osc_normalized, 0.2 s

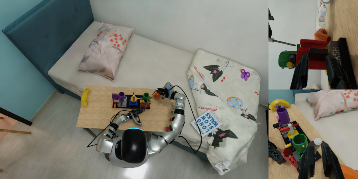R 402 -170 323, 49 82 -32, 86 -51 1, 12. L 313 -81 165, 53 -85 0, 1 1 -100, 28. Camera -105 -14 1226, 48 1 -87, 6 -100 2

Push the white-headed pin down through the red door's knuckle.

[0.000, 0.000, 0.000, 0.000, 0.000, 0.000, 1.00, 0.005, 0.005, -0.003, 0.000, 0.000, 0.000, 1.00]
